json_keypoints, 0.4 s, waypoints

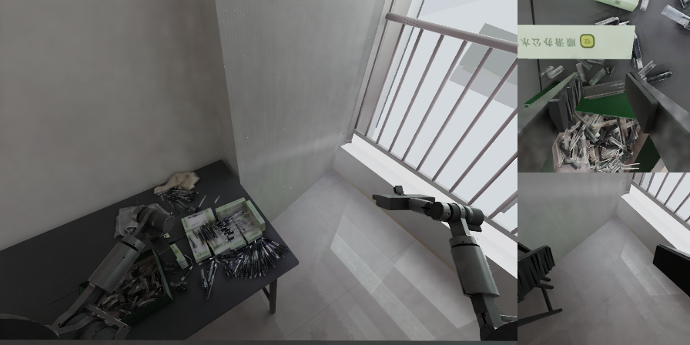R 702 -503 236, 73 2 -68, 1 -100 -2, 96. L 510 400 111, 0 0 -100, -74 -67 0, 40. Base. Camera 58 -1 1055, 70 3 -72, 1 -100 -3
{"right": {"points": [614.8, -505.6, 318.3, 701.6, -444.7, 237.6, 702.9, -560.6, 234.9]}, "left": {"points": [510.3, 399.7, 230.9, 487.8, 380.0, 110.9, 532.5, 420.1, 111.0]}, "base": [0.0, 0.0, 0.000]}

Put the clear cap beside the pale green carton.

{"left": {"points": [514.2, 398.2, 203.7, 492.7, 378.6, 83.8, 535.8, 416.5, 83.6]}, "base": [-0.1, 0.0, 0.001]}
